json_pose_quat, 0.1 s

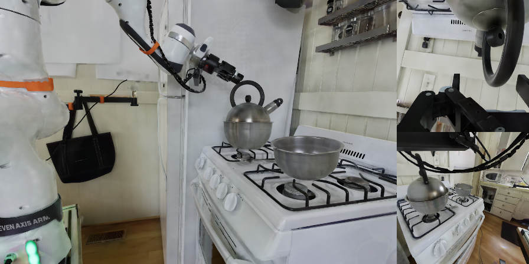R 692 72 312, 71 -54 -45, 53 83 -16, 70. Camera 108 -544 232, 52 83 -17, 85 -53 3
{"arm": {"position": [0.692, 0.072, 0.312], "rotation": [0.478, 0.201, 0.828, -0.210], "gripper": 0.070}}

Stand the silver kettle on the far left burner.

{"arm": {"position": [0.732, 0.064, 0.303], "rotation": [0.498, 0.238, 0.807, -0.209]}}
